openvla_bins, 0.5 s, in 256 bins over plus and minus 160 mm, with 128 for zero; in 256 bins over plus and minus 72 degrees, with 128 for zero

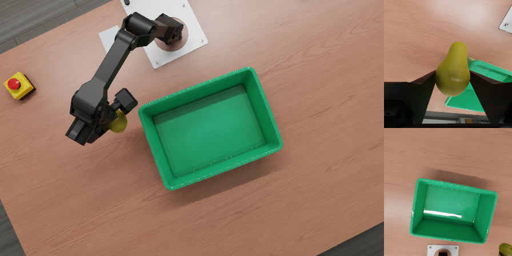R -236 -22 1215, 12 18 98, 76 -65 2, 58. Camera 1401, 0 -7 -100

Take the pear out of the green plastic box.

57 126 177 136 159 203 139
